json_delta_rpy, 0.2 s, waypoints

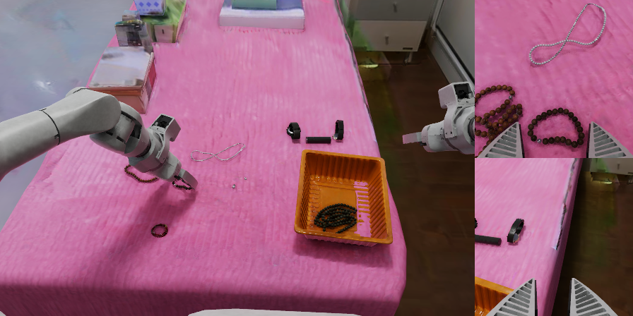R 712 -358 153, 70 12 -71, 18 -98 1, 35. L 674 216 30, 43 -20 -88, -41 -91 0, 72. Camera -57 21 805, 72 5 -69, 5 -100 -2

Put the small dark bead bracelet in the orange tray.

{"right": {"position": {"x": 0.0, "y": 0.1, "z": -0.1}, "rotation": {"roll": 0.0, "pitch": 0.1, "yaw": 0.0}, "grip": 0.31}, "left": {"position": {"x": 1.4, "y": -0.9, "z": -5.1}}}
